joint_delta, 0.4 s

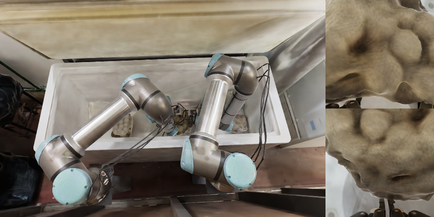R joints 69 1 106 -187 -86 71, 391 -296 132, -13 13 -98, 99 -9 -14, 7. L joints 41 2 81 -172 -103 -140, 408 -114 127, -20 -13 -97, -98 4 19, 68. Camera -16 -27 1529, 36 -2 -93, -9 -100 -1

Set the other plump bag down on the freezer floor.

R507503503495503506499 L495495494508499495501
